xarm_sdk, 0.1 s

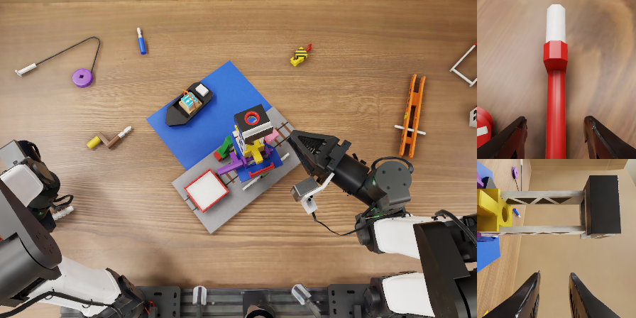R 295 -80 187, 60 80 1, 0 -2 100, 24. L 154 497 30, -33 56 -76, 87 49 -2, 43. Camera 29 21 890, 31 1 -95, -1 -100 -1
right.set_servo_cartesian([295.2, -80.1, 186.7, 89.3, -0.8, 143.2])
right.set_gripper_position(222)
left.set_servo_cartesian([154.5, 497.2, 29.9, -178.5, -40.5, 118.4])
left.set_gripper_position(406)

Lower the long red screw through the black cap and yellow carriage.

right.set_servo_cartesian([295.1, -80.1, 186.6, 89.3, -0.8, 143.2])
right.set_gripper_position(221)
left.set_servo_cartesian([154.4, 497.4, 29.5, -178.7, -40.5, 118.5])
left.set_gripper_position(0)
